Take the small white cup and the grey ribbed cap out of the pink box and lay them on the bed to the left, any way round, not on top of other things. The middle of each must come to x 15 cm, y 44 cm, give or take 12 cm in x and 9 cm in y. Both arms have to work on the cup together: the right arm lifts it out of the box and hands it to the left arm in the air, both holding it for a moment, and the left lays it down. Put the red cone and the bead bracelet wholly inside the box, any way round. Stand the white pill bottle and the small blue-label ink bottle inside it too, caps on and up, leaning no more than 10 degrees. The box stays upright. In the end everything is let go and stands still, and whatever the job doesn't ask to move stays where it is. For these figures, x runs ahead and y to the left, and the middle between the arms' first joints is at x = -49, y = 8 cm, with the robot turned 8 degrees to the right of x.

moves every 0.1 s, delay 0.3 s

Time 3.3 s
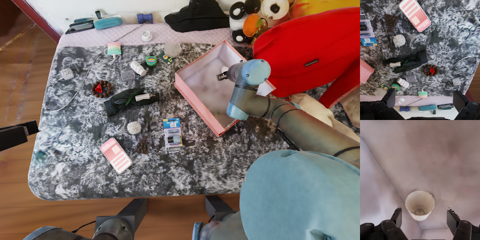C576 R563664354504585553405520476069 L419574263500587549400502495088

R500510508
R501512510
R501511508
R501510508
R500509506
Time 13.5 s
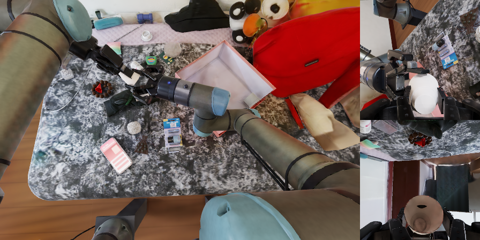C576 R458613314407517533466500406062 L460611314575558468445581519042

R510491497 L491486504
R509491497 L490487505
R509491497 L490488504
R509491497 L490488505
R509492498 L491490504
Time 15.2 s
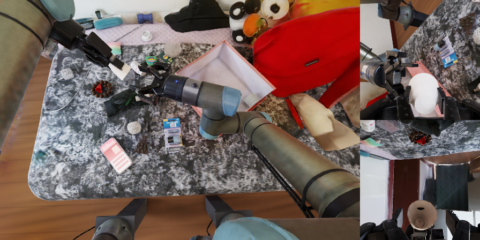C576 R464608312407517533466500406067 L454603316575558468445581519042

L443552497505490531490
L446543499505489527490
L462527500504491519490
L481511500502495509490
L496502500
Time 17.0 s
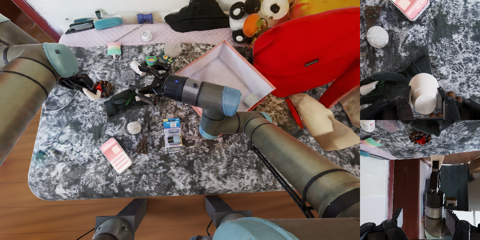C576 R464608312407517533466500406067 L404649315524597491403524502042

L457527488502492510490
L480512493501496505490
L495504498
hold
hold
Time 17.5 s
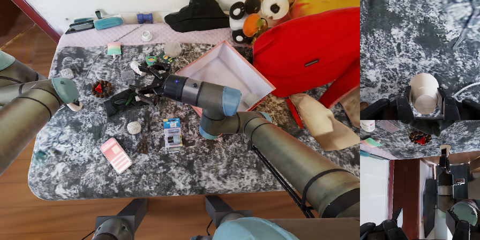C576 R464608312407517533466500406067 L374668310501600500401501485042

hold
L499506500
L500511500
L500511499
L500508499
L500505500
L500505500500500500519
L500504499500500500519
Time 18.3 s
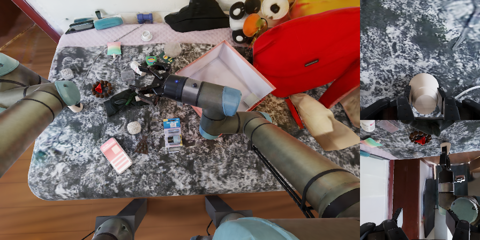C576 R464608312407517533466500406067 L373672310500600500401500484042

L500503499500500500519
L500502499499500500513
L500495500
L500489500
L500483501
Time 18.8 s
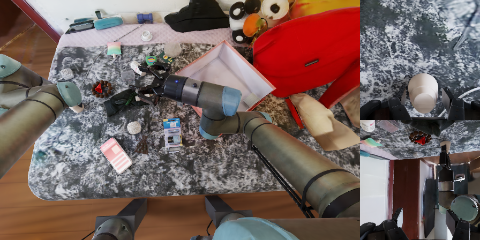C576 R464608312407517533466500406067 L373673309500600500401500484060

L500481501
L500481500
L500482500
L500484501
L500490501
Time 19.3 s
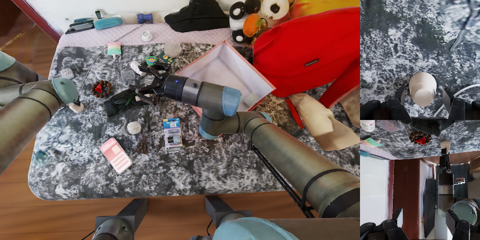C576 R464608312407517533466500406067 L373668309500600499401500484061

L500495501
hold
hold
hold
R499502505499501499500
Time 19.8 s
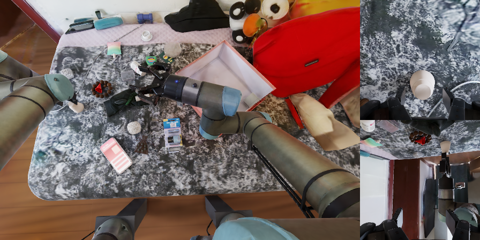C576 R464608312407517533466500406067 L373664309500600499401500484061

R496507517495503498500
R491514534490506495500
R485523547485508493500
R482531553483509490500
R480535551482509488500
R480536545482508487500
R482533535484507487500
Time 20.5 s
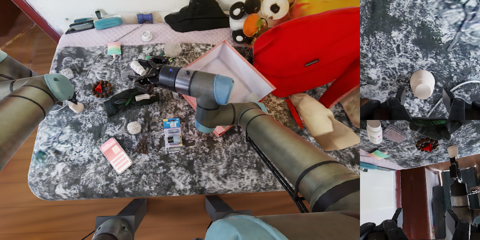C576 R460613324411528537459490409067 L373663309500600499401500484061

R486528525488506489500
R491519514492504493500
R495510506496502497500
R498503502
hold
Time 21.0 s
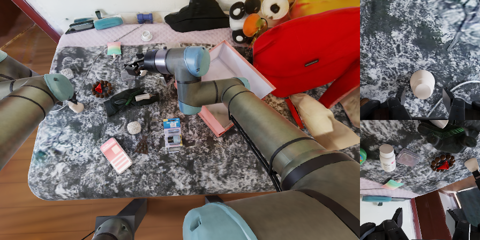C576 R453627341424553537446479419067 L373663309500600499401500484061

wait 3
R499509506499500499500
R499528520494502495500
R499553537489503489500
R499571545485504485500
R500579543485503483500
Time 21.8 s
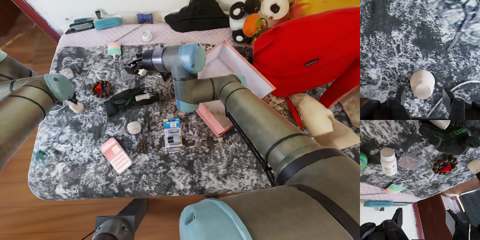C576 R452630344426556537444478420067 L373663309500600499401500484061

R501571532486503485500
R502550520490501489500
R501524507495501495500
R500507502
hold
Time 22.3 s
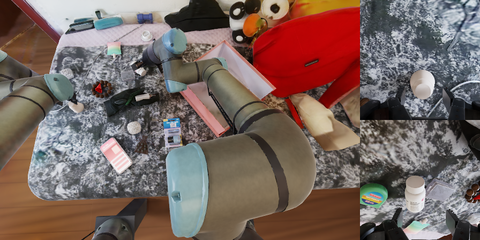C576 R452660361442577526435475428067 L373663309500600499401500484061

hold
hold
R498505501500500500488
R496511502500500500488
R494515503500500500489
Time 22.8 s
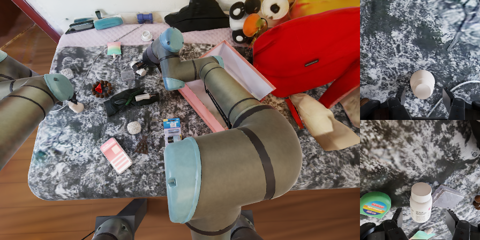C576 R452663362445580524434475429067 L373663309500600499401500484061

R494516503
R494515503
R494514503
R495513502
R495511502
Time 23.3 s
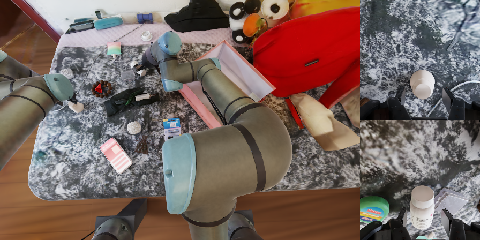C576 R450668363445580524434475429055 L373663309500600499401500484061

R497509502
R497507502
R498505501500500500460
R498504501500500500460
R499502500500500500460
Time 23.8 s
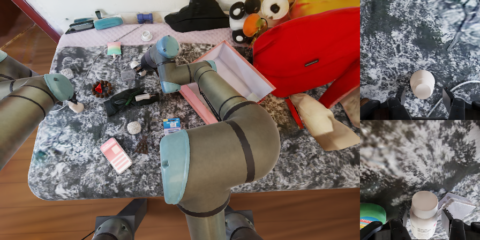C576 R448673364445580524434475429055 L373663309500600499401500484061

R500501500500500500460
R500501499500500500460
R500501499500500500460
R501496499
R502489499
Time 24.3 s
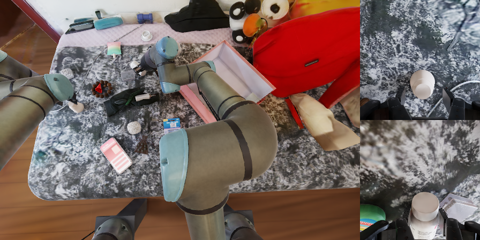C576 R447674364445580524434476429044 L373663309500600499401500484061

R503484499
R503480500
R503481500
R502487500
R501493501
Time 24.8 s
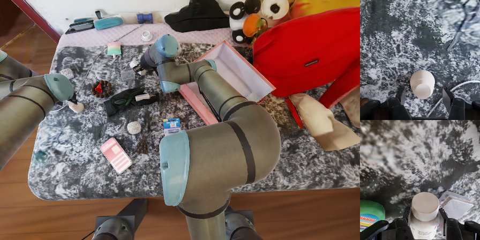C576 R447671363445580524434475429044 L373663309500600499401500484061

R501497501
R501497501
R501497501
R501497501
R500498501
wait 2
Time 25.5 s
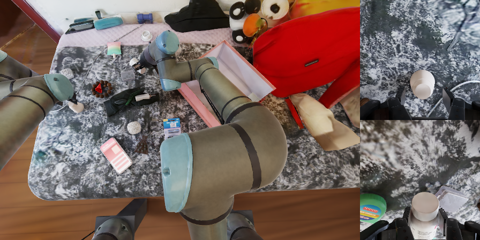C576 R448668363445580524434475429044 L373663309500600499401500484061

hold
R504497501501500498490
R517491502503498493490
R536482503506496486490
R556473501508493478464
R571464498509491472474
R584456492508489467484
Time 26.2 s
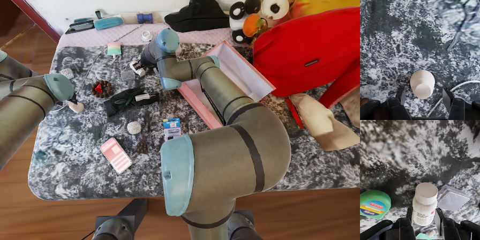C576 R451665364448582526434481428030 L373663309500600499401500484061

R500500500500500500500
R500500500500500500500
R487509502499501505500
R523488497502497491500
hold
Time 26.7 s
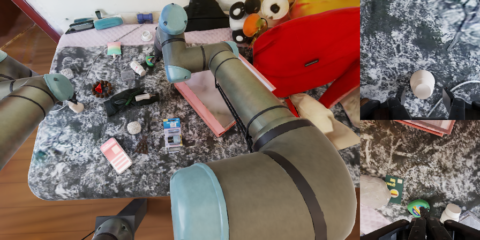C576 R472654364469590530439506421000 L373663309500600499401500484061

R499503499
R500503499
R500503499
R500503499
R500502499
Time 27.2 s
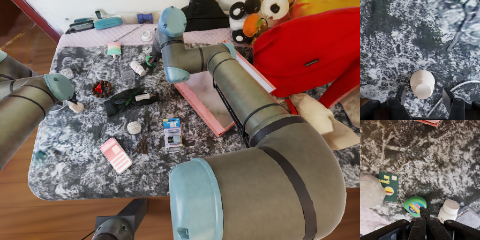C576 R473653364471590531439507421000 L373663309500600499401500484061

hold
hold
hold
R494503500499501502540
R489505500499502504540
R484507500498503506540
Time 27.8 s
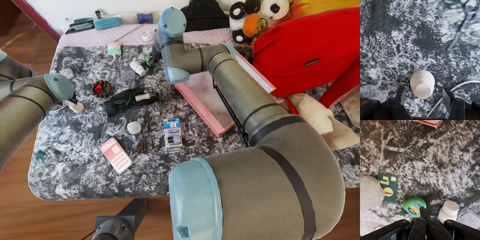C576 R473654364471591531439507421000 L373663309500600499401500484061

R484506500499503507539
R484507499498503507526
R488505500499502505513
R488506500499502505500
R488505501499502505500
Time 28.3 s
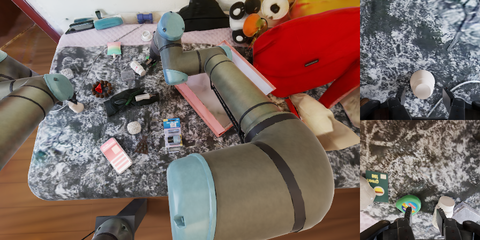C576 R468657364466589530436501423046 L373663309500600499401500484061

R486506500499503506500
R487506499498503505500
R487505500499503505500
R488505500498502505500
R491503501499502504500
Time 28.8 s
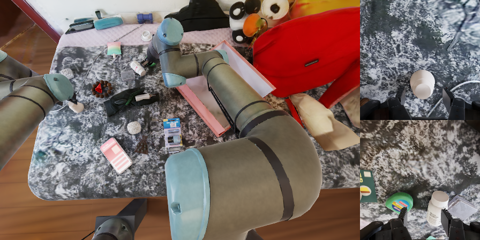C576 R462659363460587529433494426054 L373663309500600499401500484061

R492502501499501504500
R493502500500501503500
R492503500500501503500
R493503500500502503500
R494503500499501503500
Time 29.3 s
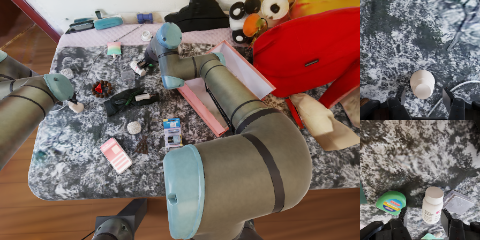C576 R458661363455585528432488428054 L373663309500600499401500484061

R495503500
R495502500499501502500
R495501501
R495500500500501502500
R496502500
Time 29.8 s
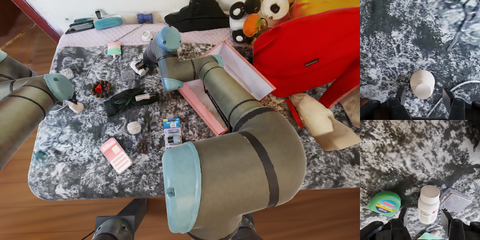C576 R455663363452583528431484429054 L373663309500600499401500484061

R497501500500501502500
R497502500
R497500501
R497501501500500501500
R497500501
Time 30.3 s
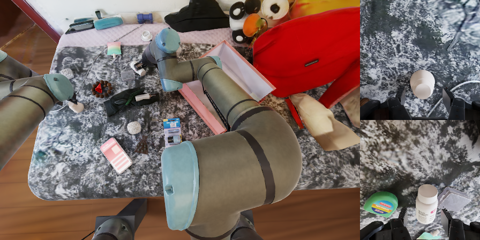C576 R453664363451582529430482431054 L373663309500600499401500484061

R497501500500501502500
R498501500
R497501500
R497501500499500501500
R497501500
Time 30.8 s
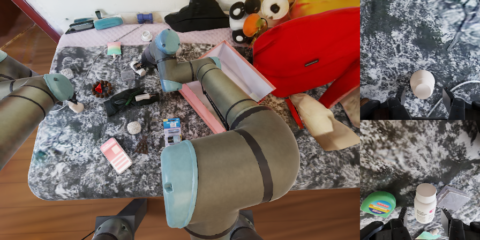C576 R452664363450581529430481431054 L373663309500600499401500484061

R497500500499500502500
hold
hold
R501499502
R501499502
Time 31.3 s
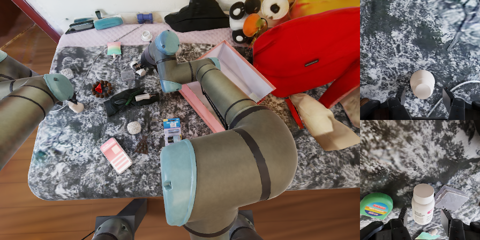C576 R451665362448581528430479432054 L373663309500600499401500484061

hold
hold
hold
R498506501
R495511503
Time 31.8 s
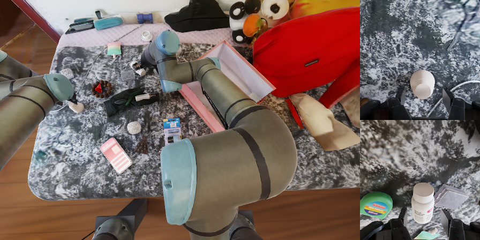C576 R451665363448581528430479432054 L373663309500600499401500484061

R493515504
R491514504
R492514503
R493513503
R494512502
R494510502
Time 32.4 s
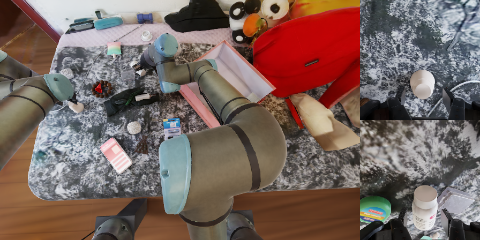C576 R449670364448580528430478432054 L373663309500600499401500484061

R495508502
R496507502
R497505501500500500460
R497504500500500500460
R498501500500500500460
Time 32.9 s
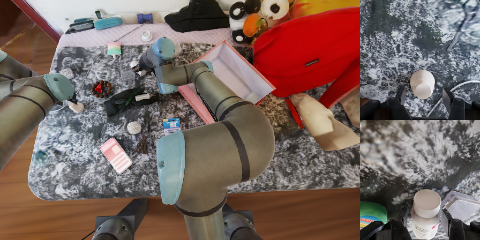C576 R447674365448580528430478432054 L373663309500600499401500484061

R499501500500500500460
R499501499500500500460
R499501499500500500460
R500495498
R501489498
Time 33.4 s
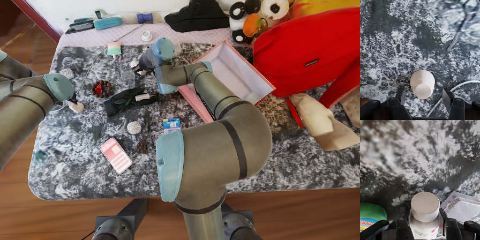C576 R446675366448580528430478432043 L373663309500600499401500484061

R502483498
R503480499
R503481499
R502487499
R501493500
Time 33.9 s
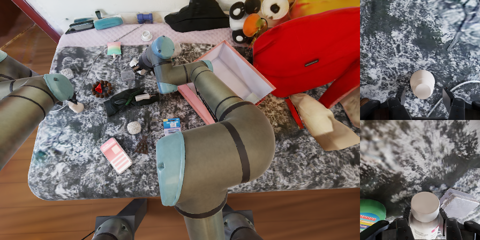C576 R446672365448580528430478432043 L373663309500600499401500484061

R501497500
R501497501
R501497501
R500498501
hold
hold
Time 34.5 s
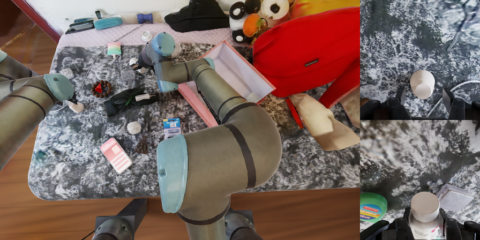C576 R447669365448580528430478432043 L373663309500600499401500484061

hold
R505497501501500498490
R519491502502499492490
R541482503503497483490
R563473501504495475490
R580463495503493469490
R592454487502491466490
R599446479499490464490
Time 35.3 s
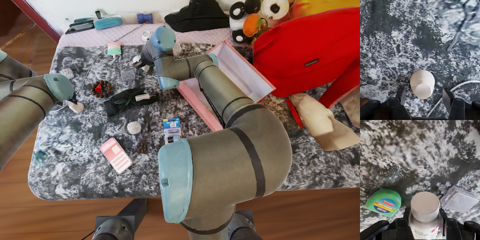C576 R456664366458586530430490430043 L373663309500600499401500484061

R600442471497488464490
R594440467494488466490
R581445466493488470490
R563455471493491477490
R540471480495494485490
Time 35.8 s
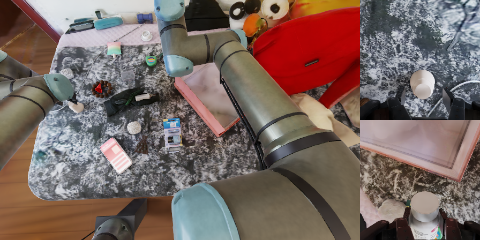C576 R498641359503596528446525420043 L373663309500600499401500484061

R518488490497498494490
R505498497
hold
hold
hold
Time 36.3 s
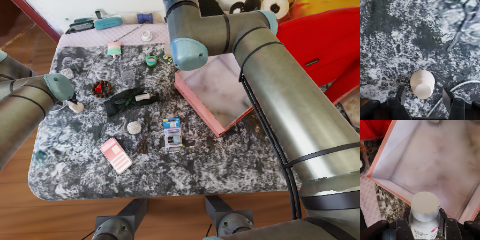C576 R519626349526594522463531413043 L373663309500600499401500484061

hold
R506507501499499497490
R524522503497497490490
R549543506493493481490
R571560505488490473490
R583567501483488468490
R586566495479488466490
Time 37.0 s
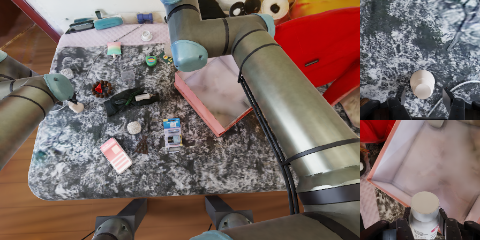C576 R524630350533592521467532411043 L373663309500600499401500484061

R582559490477488467490
R571549487478489471490
R555536486481491477490
R534523490487495485490
R515511495494498493490
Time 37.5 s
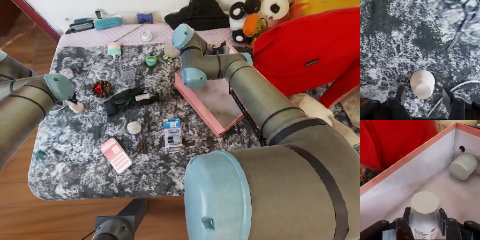C576 R560657349571570508497514401042 L373663309500600499401500484061

R503504499
hold
hold
hold
R500506500
